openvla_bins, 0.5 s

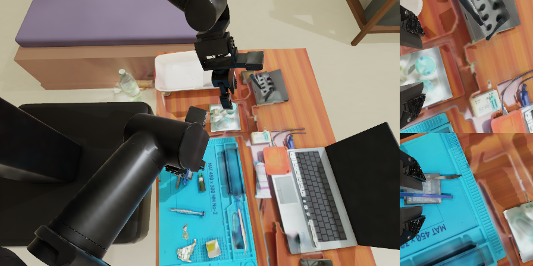R -30 101 662, 5 25 97, 95 28 -12, 25. L 119 -126 732, 33 44 83, -22 90 -38, 52. Camera 714, 0 -39 -92

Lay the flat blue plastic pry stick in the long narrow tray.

127 137 152 129 128 128 60 128 128 128 128 128 128 166
